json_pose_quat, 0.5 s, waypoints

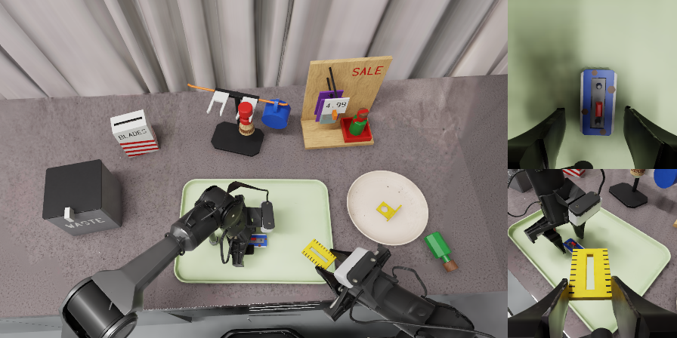R 162 -142 169, 59 57 -57, 69 -73 -1, 37. L 257 21 22, 1 -18 -98, -100 3 -2, 54. Camera 17 -8 848, 46 0 -89, -3 -100 -2
{"right": {"position": [0.162, -0.142, 0.169], "rotation": [0.175, -0.823, -0.327, -0.431], "gripper": 0.037}, "left": {"position": [0.257, 0.021, 0.022], "rotation": [0.060, 0.694, -0.714, 0.069], "gripper": 0.054}}

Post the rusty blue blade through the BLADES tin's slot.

{"right": {"position": [0.162, -0.141, 0.169], "rotation": [0.174, -0.823, -0.326, -0.432], "gripper": 0.027}, "left": {"position": [0.255, 0.020, 0.019], "rotation": [0.063, 0.694, -0.714, 0.067], "gripper": 0.022}}
